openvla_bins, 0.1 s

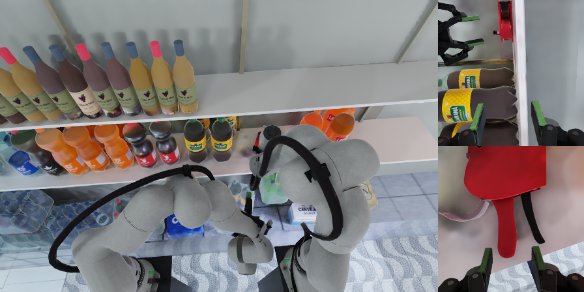R 245 48 1210, 11 29 95, 97 16 -16, 46. L 147 254 1153, 10 -82 57, 2 57 82, 53. Camera 1116, -2 -57 -82

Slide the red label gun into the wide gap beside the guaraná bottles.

128 129 115 135 129 127 139 128 128 128 128 128 128 158
